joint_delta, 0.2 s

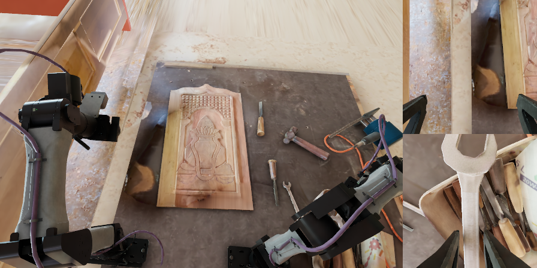R joints -57 95 79 -68 1 -17, 170 -498 149, 3 -9 -100, -64 -77 5, 24. L joints 12 75 91 -79 5 10, 276 274 307, 47 0 -88, 0 -100 0, 90. Camera -90 -30 874, 55 2 -83, 7 -100 3

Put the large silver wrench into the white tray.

R438472480489463336476
